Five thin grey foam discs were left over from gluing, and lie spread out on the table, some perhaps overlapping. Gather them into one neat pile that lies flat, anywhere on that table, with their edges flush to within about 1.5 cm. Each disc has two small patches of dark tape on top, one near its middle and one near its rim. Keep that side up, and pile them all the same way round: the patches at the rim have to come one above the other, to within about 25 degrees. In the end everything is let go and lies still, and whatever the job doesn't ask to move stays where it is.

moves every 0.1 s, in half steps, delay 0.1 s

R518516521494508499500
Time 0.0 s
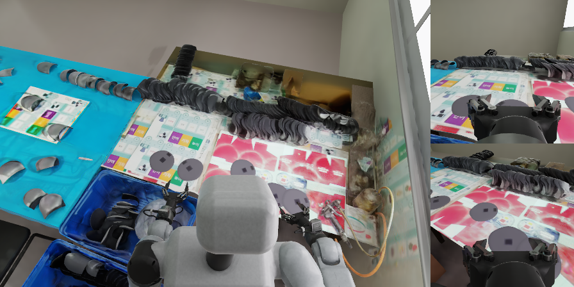C556 R579795357478560577596498529090e596727211 L445791388513527595599498487089e422771230

R536530541489514498500
R551542572486522497500
R563552588483528496500e587576606
R563554599486530497500e584576624
R562560598485532498500
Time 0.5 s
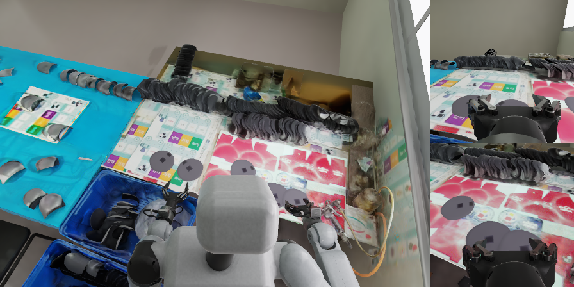C556 R594808372497572569600499506090e606741227 L445791388513527595599498487089e422771230

R561564596484538501500
R561562599487542501500e547564648
R555564586487540501500
R546564575488538503500
R524554553493528504500e496540586
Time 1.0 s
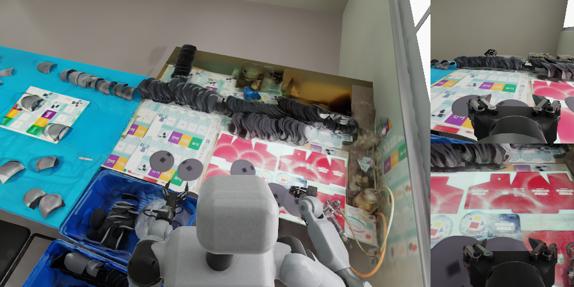C556 R610826390519581555595498469090e615757256 L445791388513527595599498487089e422771230

R508544535498520504500e509510558
R508522512497508499500
R503506505
hold
hold
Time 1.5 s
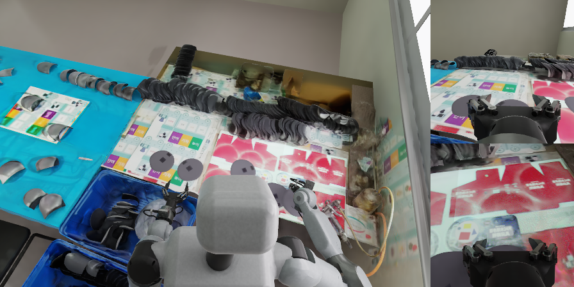C556 R611832395522582552592499461090e615761266 L445791388513527595599498487089e422771230

hold
R501506497
R501510497
R500512496e529468508
R500516496e534462512
R506516494
R505516497
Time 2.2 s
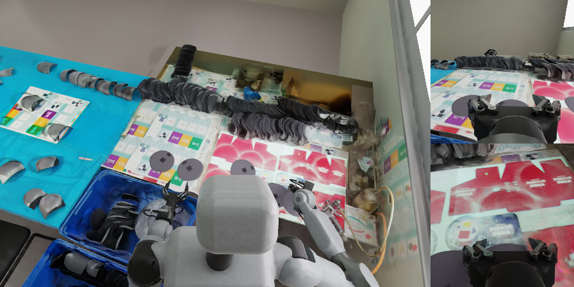C556 R611834394522582552592499461090e619757267 L445791388513527595599498487089e422771230

R502508499
R500508500e508490505
R498510501e508492505
R500514500
R502510499
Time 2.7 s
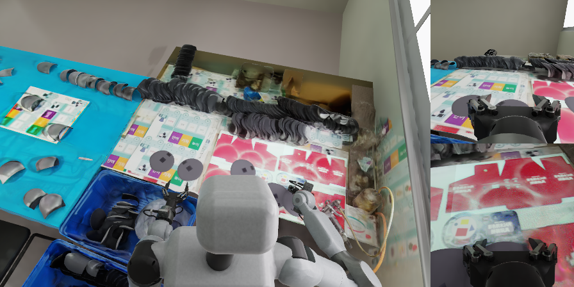C556 R612836394523582552592499462090e620756268 L445791388513527595599498487089e422771230

R501514497
R500500500
R500500500500500500500
R500500500
hold
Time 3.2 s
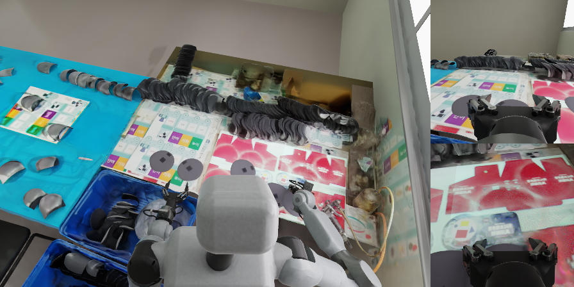C556 R612836395523582553592499462090e620756268 L445791388513527595599498487089e422771230

hold
hold
R495504484
R489506471498500501500
R487508461497504502500
R488506455497508502500
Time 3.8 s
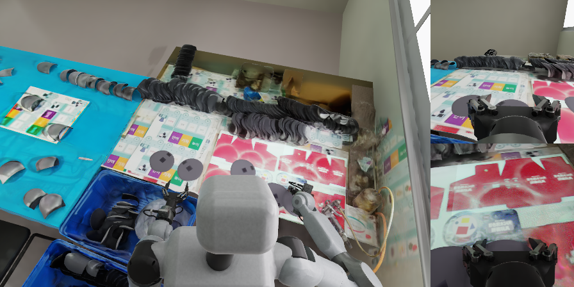C556 R611836391523582552592499461090e619755265 L445791388513527595599498487089e422771230

R485506443497512502500
R482506431497514502500
R477508427497516502500
R475508428497516502500
R477508441498512504500
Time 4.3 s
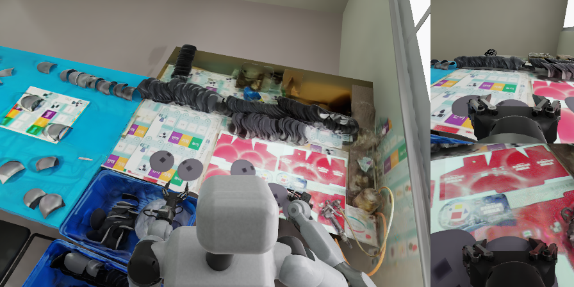C556 R608836377529583548586499449090e617756258 L445791388513527595599498487089e422771230

R482506452498508504500
R494500475497506502500e484512482
R501492494e490512495
R500454488500472493500
R498416475501442483500
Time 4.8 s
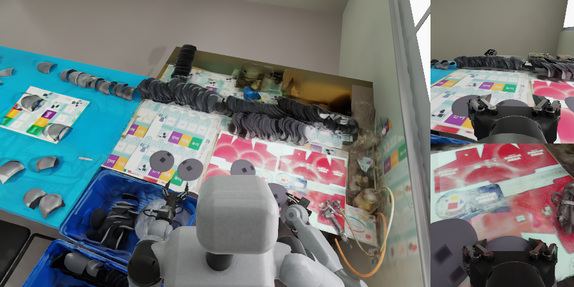C556 R605833372527583549588499452090e617749251 L445791388513527595599498487089e422771230

R503428448499426472460
R503456438499424469460e549312450
R503486422497426469462e521334451
R500492422497424466481
R503504420496430464492
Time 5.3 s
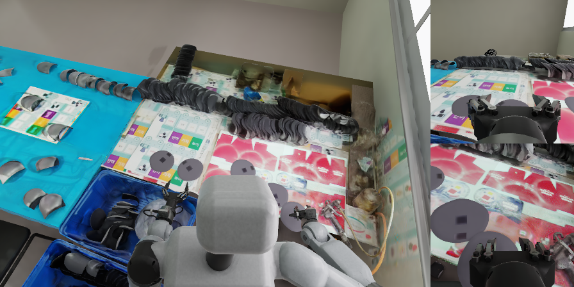C556 R603820361509576565595475517044e626715240 L445791388513527595599498487089e422771230

R507508422498434463500
R509510428501434461500
R510512430503434460500
R508518435505436459500
R509520440506436458500
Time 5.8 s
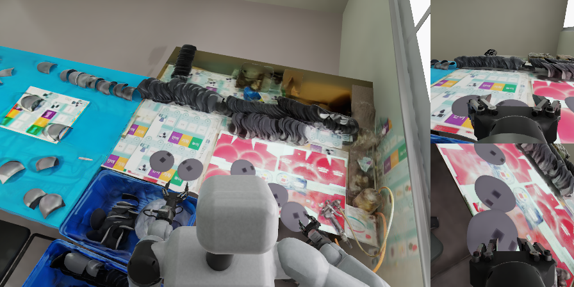C556 R602821346492572569554445563043e625695237 L445791388513527595599498487089e422771230

R505522445510436456500
R504524450511438455500
R499530458509444459500
R497532466510450463500
R498530482509464473500e514514522
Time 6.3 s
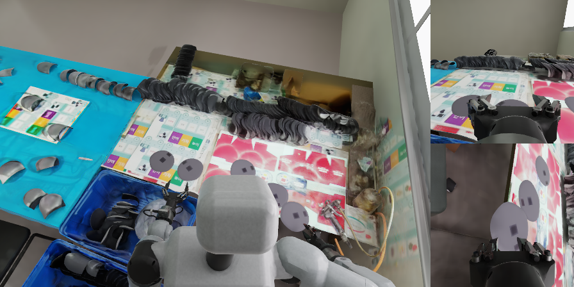C556 R602826336482569570491428569043e627691242 L445791388513527595599498487089e422771230

R497530492506474480500e513520520
R498514504505488490500
R498504504
hold
hold
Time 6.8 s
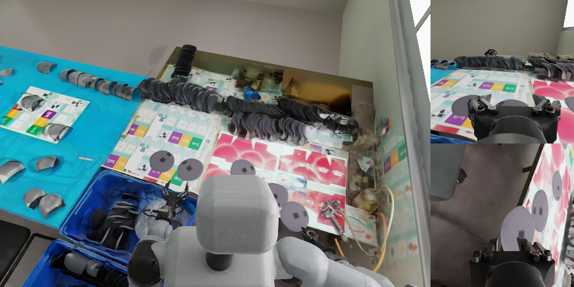C556 R602830334481569570477428565043e629694246 L445791388513527595599498487089e422771230

R500498504
R500498504
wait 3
R504512514497496499500
R509526525497490499500
R503532534499492498500
R494534535
R483526525
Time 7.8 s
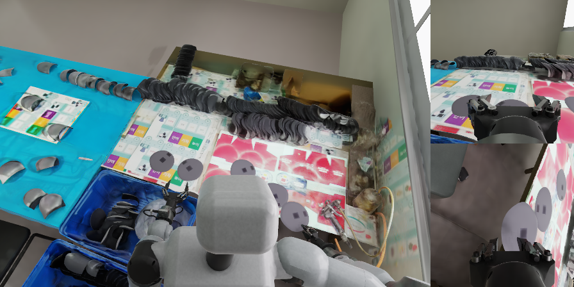C556 R603835340479570568475428565043e632697251 L445791388513527595599498487089e422771230

R489518519
R493502512500498500485
R495490508500500500485
R498460504504500502474
R499438498505500504482
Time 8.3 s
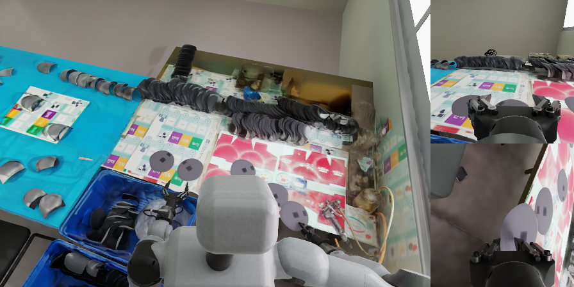C556 R600834344477569569474427564024e632698253 L445791388513527595599498487089e422771230

R503422508508502502477
R497412518511502502485
R495416522508502502490
R497424521504502502494
R467444545503498501500
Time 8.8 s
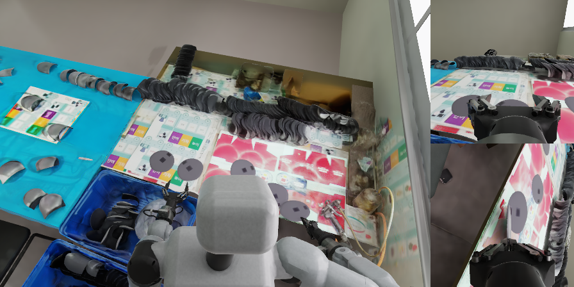C556 R598814349475563574477422559002e628693243 L445791388513527595599498487089e422771230

R438460573502496499500
R407474592504492502500
R399482598507490503500
R398492596504490502499
R394496594502488503499
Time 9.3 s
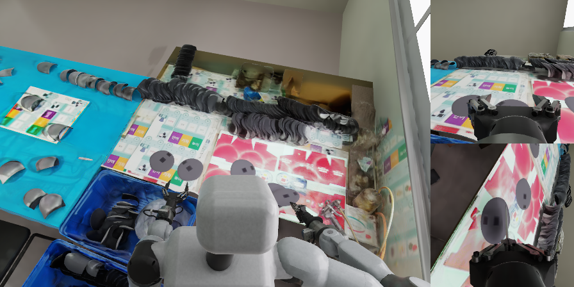C556 R582809370474562574475422557002e632698254 L445791388513527595599498487089e422771230

R393496597502488503499
R395498596502490503499
R394500594504488502499
R393504592503488501499
R396506593503490501499
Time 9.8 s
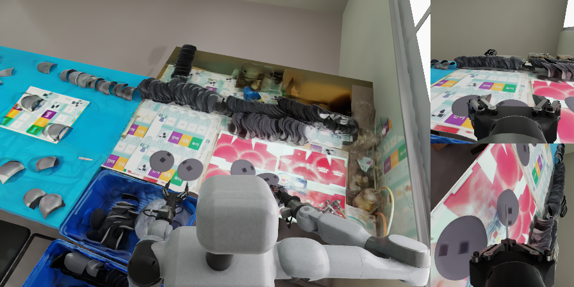C556 R560810393469560574473420554002e636706286 L445791388513527595599498487089e422771230

R394504594503488501499
R402506588503488501499
R412506582503490501499
R434510556503492501499
R451512538501494502499
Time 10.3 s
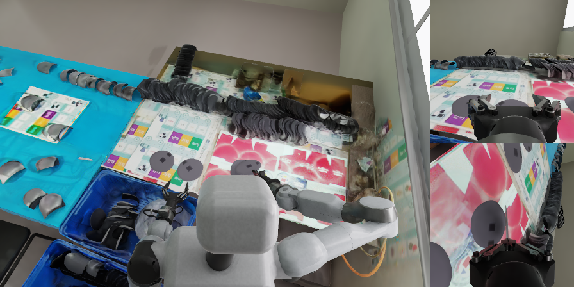C556 R539811414464558573470419550002e631711314 L445791388513527595599498487089e422771230

R477512517
R489504505
R496504498
hold
hold
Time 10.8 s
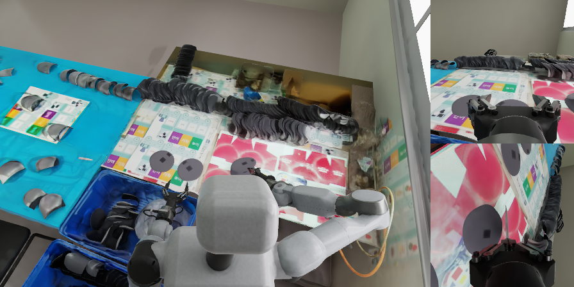C556 R537812416463558572470419550002e628713320 L445791388513527595599498487089e422771230

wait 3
R501510497500500500509
R500522496
R501532490
R505536485
R511554476
R517572470
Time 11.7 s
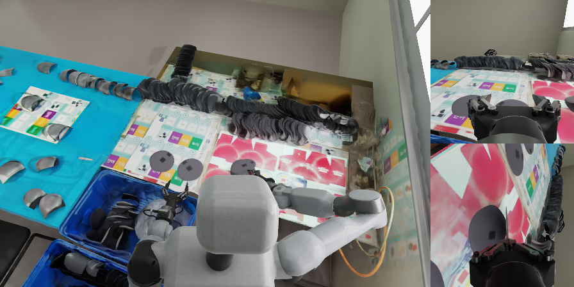C556 R537818415462556573471417548002e627715322 L445791388513527595599498487089e422771230

R516580469
R513578473495500496509
R508554479496500498515
R507534481496500498513
R506516484497500499509
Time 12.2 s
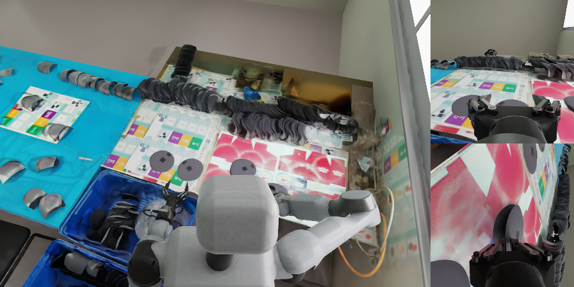C556 R539831410463558573470418550018e625720323 L445791388513527595599498487089e422771230

R507508486
R512504478
R516500473
R511500481
R506500491
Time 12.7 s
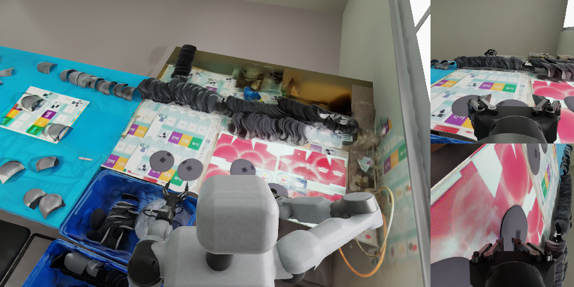C556 R541831406463558572470419550020e626720322 L445791388513527595599498487089e422771230

R502500496
R502500496
hold
hold
hold
hold
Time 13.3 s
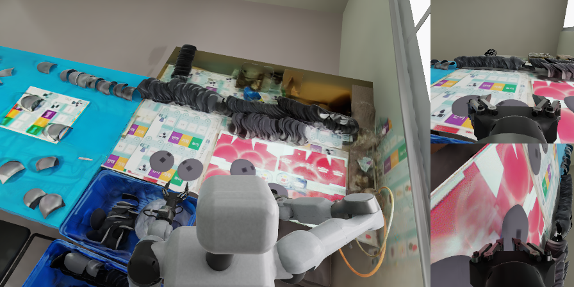C556 R542831406463558572470419550020e628719319 L445791388513527595599498487089e422771230

hold
R507482500490512511500
R516462499478524521500
R528456503469540534540
R540460507462550541540
R545476504460554542540
R548480508464556540540
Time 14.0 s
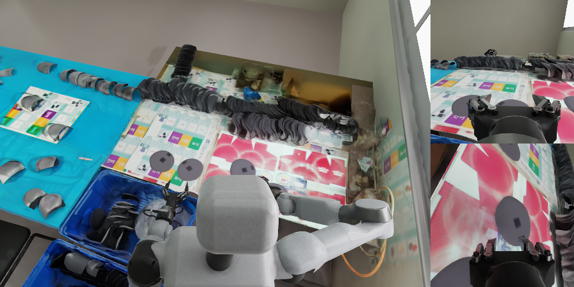C556 R549826404469569565516437576061e631715312 L445791388513527595599498487089e422771230

R545492504463558538529
R546500501463558538516
R544508503463560535500
R549516502462562534500
R539520506469558529500
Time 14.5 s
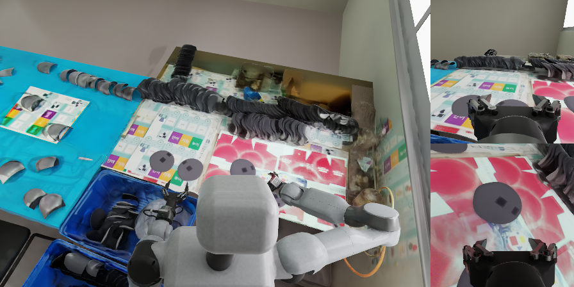C556 R559827403475581553572479566089e633714308 L445791388513527595599498487089e422771230

R535526506472554523500
R520534502477538517500
R508534505486524511500
R504522502494512506500
R499508503
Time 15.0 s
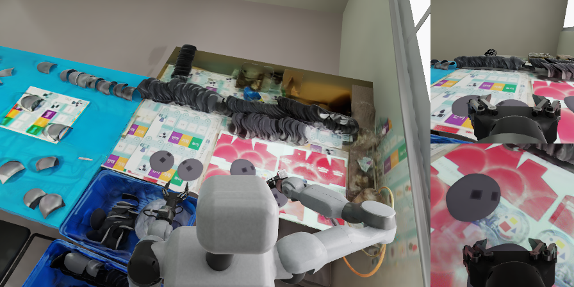C556 R565834404479586546591499543089e632716310 L445791388513527595599498487089e422771230

hold
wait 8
R499510498
R501520497
R506522487
R511520476
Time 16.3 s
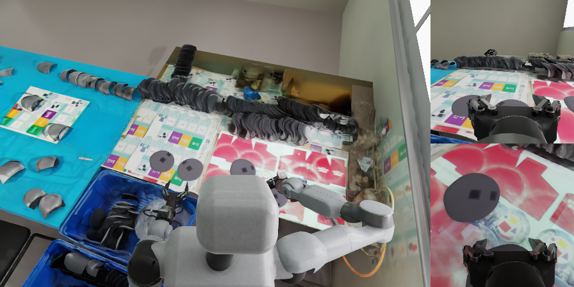C556 R565836404479586546590499543089e632717310 L445791388513527595599498487089e422771230

R513512465497498499500
R518506458497494499500
R527506442497488499500
R535506432499484498500
R543506430499484498500
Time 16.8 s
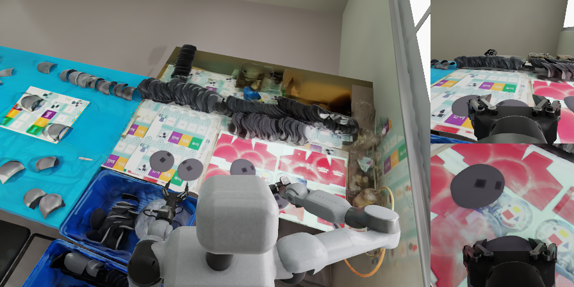C556 R568836395474586545586499551089e634714303 L445791388513527595599498487089e422771230

R545506429498486501500
R547506432498486501500
R550508433499486498500
R551508434499486498500
R552508433497486499500
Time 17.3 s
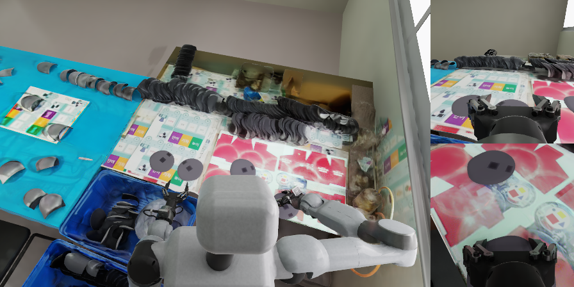C556 R576836380466585541577499564089e637709290 L445791388513527595599498487089e422771230

R557506437499486498500
R561508440498486497500
R551508451498490497500
R543506463499492498500
R522500479
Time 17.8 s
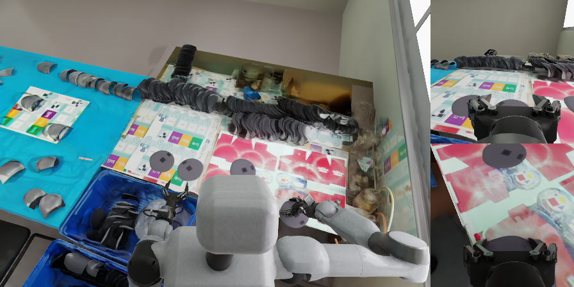C556 R585836369461584537567499574089e637704279 L445791388513527595599498487089e422771230

R510494494
R505458485495532510500
R506422472493560523500
R514428458492572529460
R516452452493574530460
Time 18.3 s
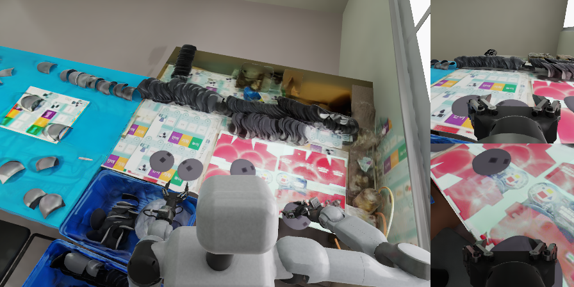C556 R587826364464581545587513547080e636699267 L445791388513527595599498487089e422771230

R517474444494574532460
R514482441495574534475
R515492438495574537487e470488420
R512496438496572538495e468496421
R513500442500572540500
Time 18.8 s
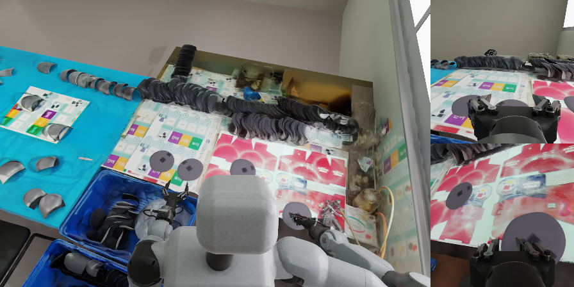C556 R591821352475573563589543485036e630694248 L445791388513527595599498487089e422771230

R511502443503572541500
R510510441503570541500
R509512444505570542500
R510516449509570544500
R508520450510570546500
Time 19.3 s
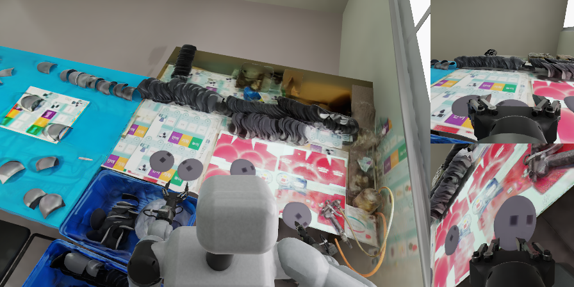C556 R594822340494564577544571445036e621699232 L445791388513527595599498487089e422771230

R511526457512564542500e424566406
R510528467513558539500e417572411
R510530482511544529500
R506528494510530520500
R501518502505516511500
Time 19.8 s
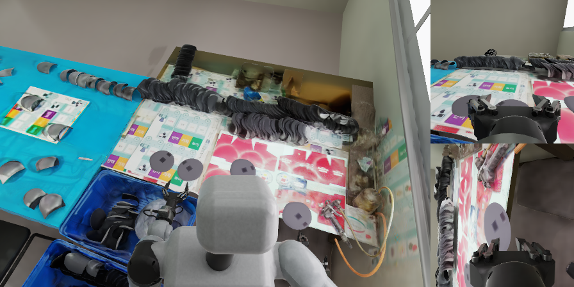C556 R597829333510557582497582443036e608711216 L445791388513527595599498487089e422771230

R498508501500506504500
hold
hold
hold
R502512518500498500500
R508522535500496500500
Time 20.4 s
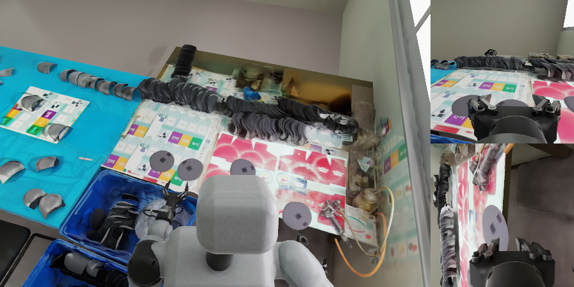C556 R598831334511557581494582443036e606716215 L445791388513527595599498487089e422771230

R509526544
R505526544
R503520534
R503514527
R502500515500500500486
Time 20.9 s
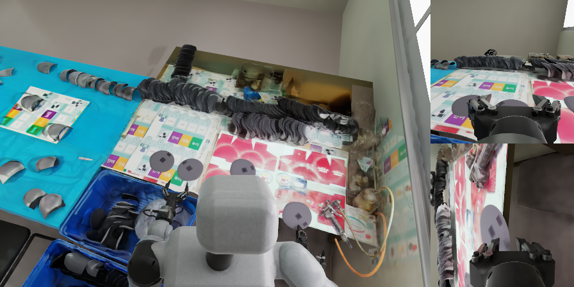C556 R599836342510557582495582444036e609722219 L445791388513527595599498487089e422771230

R501486509500500500486
R500458507500500500478
R500438504500498500485
R500424514502498499481e495450484
R502422522500498500488e493456485
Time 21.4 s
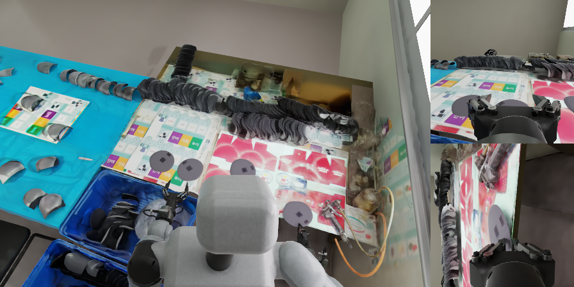C556 R600826345510557582495582444006e609717219 L445791388513527595599498487089e422771230

R503422524500500500495
R506428520
R476442541500474500500
R449448566500446500500
R436464589501436497500
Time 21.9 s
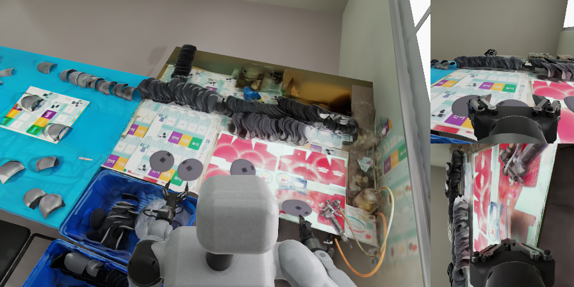C556 R594809354494557582504582443002e614709223 L445791388513527595599498487089e422771230

R427476601502436496499
R417484612502438499499
R416486618502440499499
R413488620503442498499e572520672
R412492618502446496499e557500694
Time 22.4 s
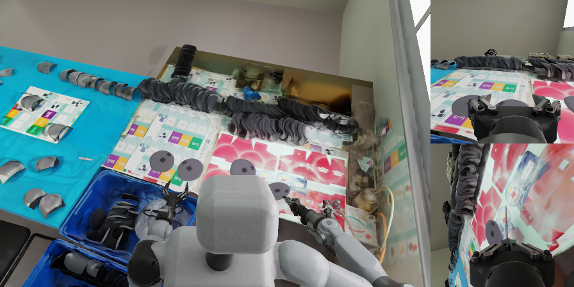C556 R573806379454556568531583453002e631708255 L445791388513527595599498487089e422771230

R412496618502448496499
R408498616503448498499
R408506613502452496499
R408512609500454496499
R412520596500458496499
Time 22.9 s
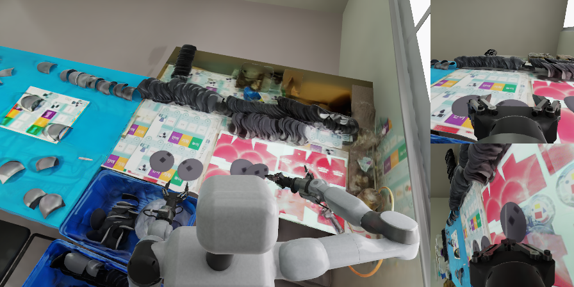C556 R552806406430555546547583470002e633703303 L445791388513527595599498487089e422771230

R422524593500464496499
R441528564499472498499
R457528544501480497499
R480522517499490498499e477520534
R490508506e494514509
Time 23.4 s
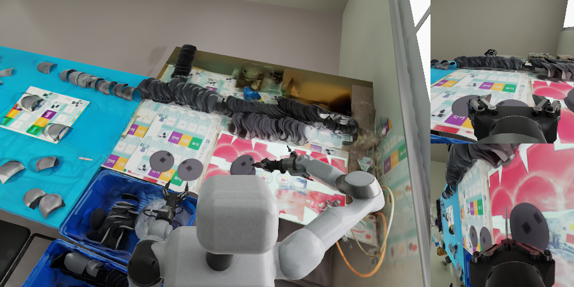C556 R540810420423556530553583481002e622702332 L445791388513527595599498487089e422771230

R498504501
R502504499
hold
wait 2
R503512498500500500509
R503522498
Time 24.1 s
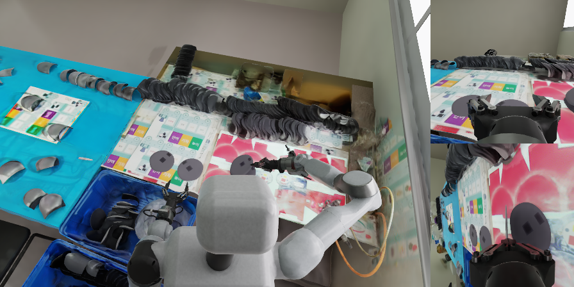C556 R540811420423556530553583481002e621704333 L445791388513527595599498487089e422771230

R508530497
R508534495
R518552491
R525570487
R524576485
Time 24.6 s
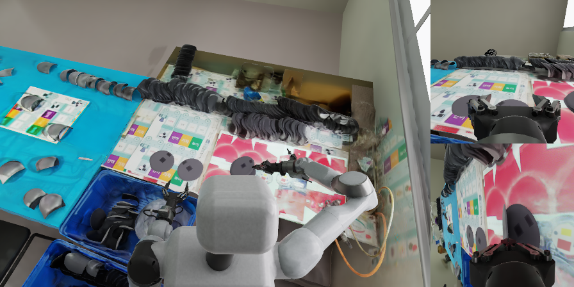C556 R543820420422555531552584482004e619708335 L445791388513527595599498487089e422771230

R516572485498500497509
R509548487498498497516
R504528488498498497514
R505510492500500500510
R509508492
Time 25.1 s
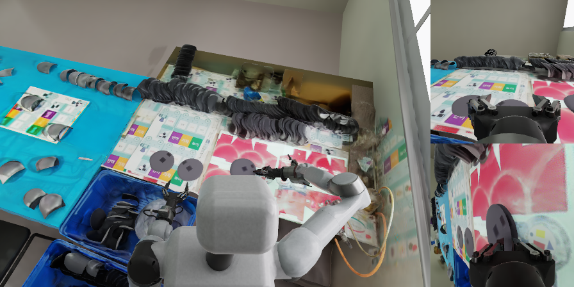C556 R546829418423556530553583481019e617713337 L445791388513527595599498487089e422771230

R519504488
R526500488
R517498494
R507496500
hold
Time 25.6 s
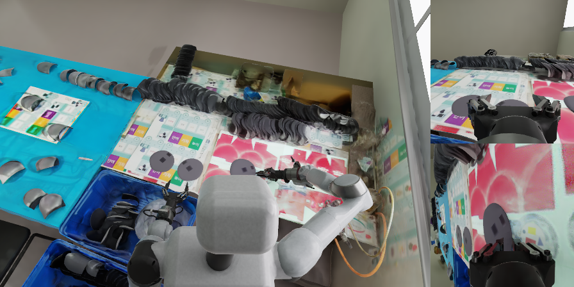C556 R550830416423557530553582481019e620713334 L445791388513527595599498487089e421772233

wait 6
R525480491500506500500 L490512525488508503500
R550460482500512500500 L483524551477516505500
R589444472500524500540 L467526590474520507500
R612438464500532500540 L461538606469522508500e390528670
R628440459501536502540 L452542618471522511500e331470689
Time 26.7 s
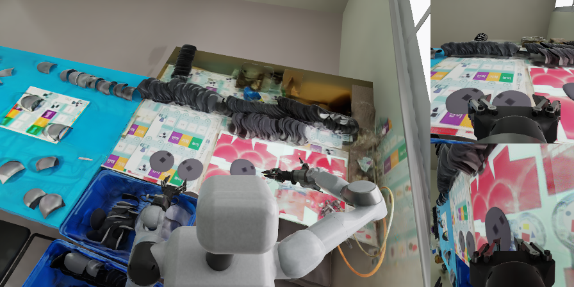C556 R564821411428557540551582473049e628708319 L440798403524546585597497474089e406774254

R631442459501538502540 L453548616473522513500
R621450463501538502529 L444560614473518517500
R609452466502536503516 L446560613475516516500e409404674
R579464475502528503500 L450562611475514513500e451418662
R557472485503524501500 L447562610476514515500
